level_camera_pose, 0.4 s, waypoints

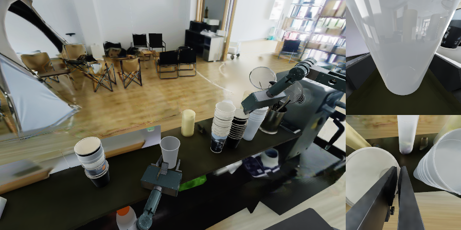R 362 437 656, -17 86 48, 94 0 34, 5. L -9 624 511, 28 8 96, 96 0 -28, 80. Base. Head -20 35. Camera 654, 0 58 82, 100 -1 0
R590609414483586548594500534005 L498656378528508596596500472080 B500500500 E500500

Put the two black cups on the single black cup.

R590612414484586548595500533022 E502499
